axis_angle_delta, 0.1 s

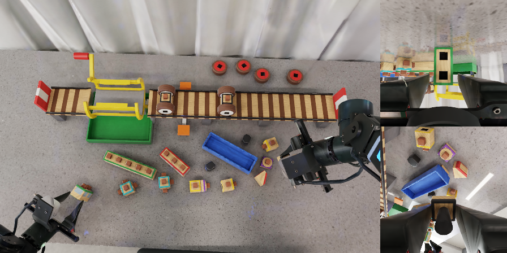R 296 -232 164, 4 47 -88, -91 -34 -22, 31. L 217 331 54, 75 -45 -49, 51 86 -1, 45. Camera 150 3 845, 33 1 -94, -1 -100 -1

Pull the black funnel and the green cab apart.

right position: -0.9 -2.3 -2.7; rotation: -0.98 0.03 0.22 7.6; gripper: 0.0
left position: -0.2 0.1 0.2; rotation: -0.84 0.53 -0.09 0.3; gripper: 4.7
